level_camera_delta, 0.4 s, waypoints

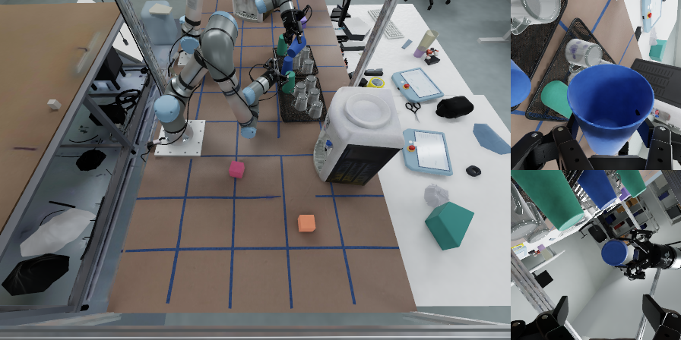R 141 769 1054, 64 0 77, -64 -55 54, 87. L 220 773 1237, 30 63 -72, 46 -76 -46, 69. Camera 1004, -2 88 48, 100 2 0

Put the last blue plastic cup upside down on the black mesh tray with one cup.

R500500500500500500501 L472494380491511520460
